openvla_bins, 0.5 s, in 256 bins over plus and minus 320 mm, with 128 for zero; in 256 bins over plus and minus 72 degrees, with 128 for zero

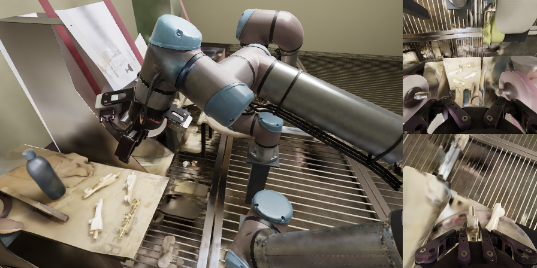R 401 -197 1425, 1 79 62, 20 60 -77, 28. L -172 36 526, -45 64 63, -26 58 -77, 88. Camera 768, -1 -79 -62

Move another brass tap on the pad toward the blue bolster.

128 128 128 128 128 128 126 128 128 128 128 128 128 255
